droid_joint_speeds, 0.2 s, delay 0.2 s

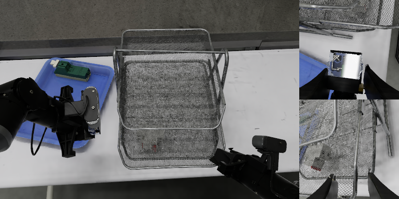R joints 32 67 -19 5 -12 37, 267 -134 130, 74 42 -52, 10 -83 -54, 36. L joints -3 90 -69 -24 61 92, 330 191 173, 23 -35 -91, -97 -10 -21, 37. Camera 8 55 735, 58 -2 -82, -4 -100 0

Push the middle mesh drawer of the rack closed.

[-0.06, 0.15, 0.00, -0.18, -0.11, 0.15, 0.64, 0.00, 0.00, 0.01, 0.00, 0.01, 0.00, 0.67]
